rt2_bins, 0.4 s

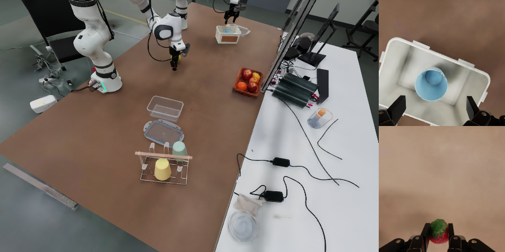R 337 -226 93, 3 0 -100, 22 -98 1, 30. L 496 548 168, 0 -1 -100, -58 -82 1, 88. Camera 844 -1189 863, -20 56 -81, 90 43 8

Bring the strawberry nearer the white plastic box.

0 144 160 130 128 129 107 254 121 105 135 129 128 130 0
